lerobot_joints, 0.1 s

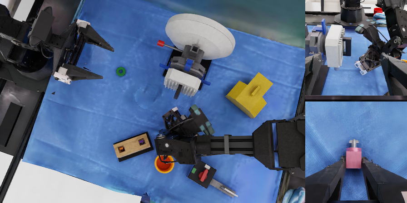R joints 16 40 -4 -20 88 152, -45 -89 18, 49 -39 -78, -63 -78 -1, 17. L joints -1 -59 70 -1 -6 -1, -5 189 283, -1 -99 -10, -100 1 1, 69. Camera -185 8 911, 19 6 -98, 31 -95 0
{"right_j1.pos": 16.2, "right_j2.pos": 40.3, "right_j3.pos": -3.5, "right_j4.pos": -19.6, "right_j5.pos": 88.2, "right_j6.pos": 152.4, "right_grip.pos": 24, "left_j1.pos": -0.8, "left_j2.pos": -59.3, "left_j3.pos": 70.3, "left_j4.pos": -0.7, "left_j5.pos": -6.3, "left_j6.pos": -0.7, "left_grip.pos": 100}

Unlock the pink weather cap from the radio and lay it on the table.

{"right_j1.pos": 16.1, "right_j2.pos": 40.4, "right_j3.pos": -3.6, "right_j4.pos": -19.8, "right_j5.pos": 88.4, "right_j6.pos": 152.6, "right_grip.pos": 0, "left_j1.pos": -0.8, "left_j2.pos": -59.3, "left_j3.pos": 70.3, "left_j4.pos": -0.7, "left_j5.pos": -6.3, "left_j6.pos": -0.7, "left_grip.pos": 100}
